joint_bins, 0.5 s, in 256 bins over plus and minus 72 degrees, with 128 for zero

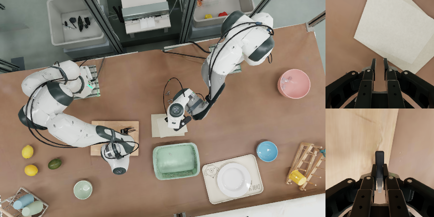R joints 18 24 11 -121 15 114 111, 346 -258 65, -57 4 -82, -82 2 57, 12. L joints -72 15 15 -128 -5 143 -82, 303 70 106, 3 0 -100, 47 -88 1, 17. Camera 344 -4 1380, -7 1 -100, 18 98 0

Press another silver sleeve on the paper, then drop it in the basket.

128 128 128 128 128 128 128 0 117 121 127 114 154 134 96 47
